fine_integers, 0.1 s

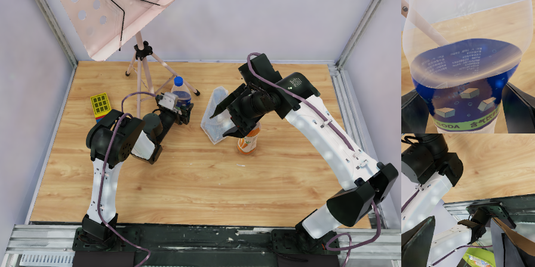R 259 -43 289, 30 44 -85, -57 -63 -53, 52. L 477 86 89, 88 -47 8, -47 -88 0, 66. Camera -164 5 960, 50 1 -86, 1 -100 -1
25903,-4322,28875,-24253,9136,-1832,5167,47747,8612,8942,18561,-4630,20144,6604

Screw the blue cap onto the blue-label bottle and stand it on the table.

25934,-4445,29256,-24204,9147,-1916,5160,48212,8623,8841,18456,-4622,20083,2485
